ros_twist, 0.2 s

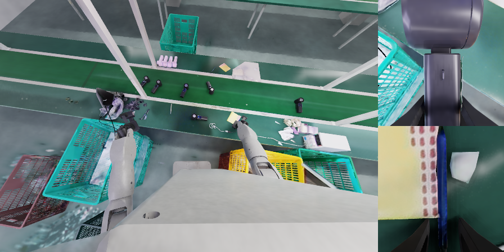R 505 -425 14, 30 -21 -93, -57 -82 0, 30. L 437 468 238, 54 23 -81, 40 -91 1, 31. Base. Camera 162 58 998, 33 -1 -94, 0 -100 1

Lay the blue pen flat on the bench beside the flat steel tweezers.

right_twist: {linear: {x: 0.017, y: 0.002, z: 0.017}, angular: {x: 0.00, y: -0.04, z: 0.01}}
right_gripper: {position: 0.030}
left_twist: {linear: {x: 0.000, y: 0.000, z: 0.000}, angular: {x: 0.00, y: 0.00, z: 0.00}}
left_gripper: {position: 0.000}
cmd_vel: {linear: {x: 0.000, y: 0.000}, angular: {z: 0.00}}
